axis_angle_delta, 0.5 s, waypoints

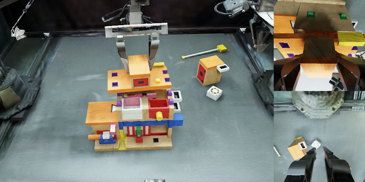R -3 -311 210, 0 0 -100, -100 1 0, 11. L -90 17 210, -50 -5 -87, 9 -100 0, 45. Camera -562 8 586, 72 3 -70, 1 -100 -3

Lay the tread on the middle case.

right position: 0.0 0.0 0.0; rotation: -0.93 -0.37 0.02 0.1; gripper: 1.0
left position: -2.4 -0.9 -0.3; rotation: -0.15 -0.03 -0.99 3.3; gripper: 0.0
